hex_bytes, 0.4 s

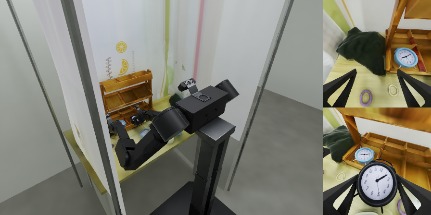R -201 934 1212, -68 56 48, 55 -5 84, 87. L -387 935 1097, -50 61 61, 77 0 63, 97. Base. Camera 1045, 0 56 83, 100 0 0

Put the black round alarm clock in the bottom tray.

918A69A4F81587F7594D6800800800800800800061800800800
